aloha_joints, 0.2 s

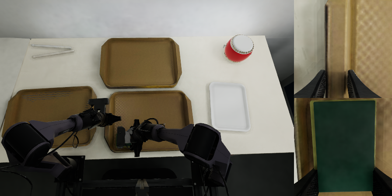R joints 57 113 -55 20 24 -45, 128 35 22, -1 25 -97, 100 6 1, 56. L joints -39 92 -30 20 18 -59, 220 165 38, 26 -8 -96, 7 -99 10, 27. Camera -12 -13 942, 36 -1 -93, 3 -100 2
[-0.686, 1.607, -0.520, 0.352, 0.307, -1.032, 0.27, 0.996, 1.973, -0.957, 0.345, 0.420, -0.793, 0.57]

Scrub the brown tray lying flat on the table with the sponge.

[-0.686, 1.607, -0.520, 0.352, 0.307, -1.032, 0.00, 0.925, 1.895, -0.790, 0.437, 0.363, -0.931, 0.16]
